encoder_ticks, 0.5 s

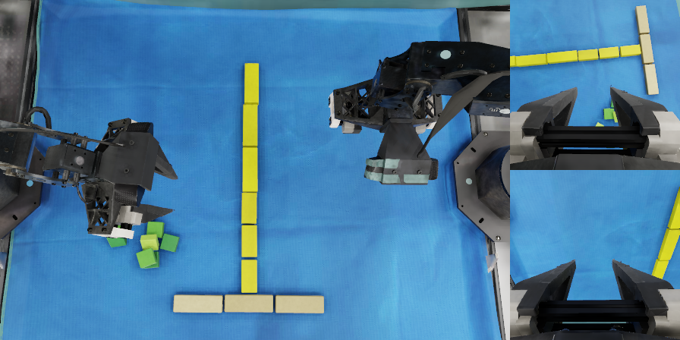R joints -12 -9 30 0 69 -102, 70 -183 155, 1 1 -100, 0 100 1, 47. L joints -7 -23 44 -1 29 -1, -45 120 189, -8 -63 -77, -99 10 2, 43. Camera -158 8 801, 23 -2 -97, 0 -100 2
1908,1941,2385,2043,2831,883,47,1971,1791,2550,2034,2375,2038,43

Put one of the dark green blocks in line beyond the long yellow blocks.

1958,1854,2448,2046,2872,932,48,1936,1899,2445,2038,2524,2029,44
